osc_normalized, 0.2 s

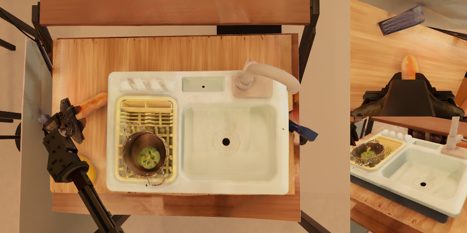R 388 290 35, 31 13 -94, 90 28 33, 22. Camera 348 4 769, 6 9 -99, 2 -100 -8

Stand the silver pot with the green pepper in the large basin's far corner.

[-0.101, -0.113, 0.171, 0.052, 0.112, -0.444, 0.32]
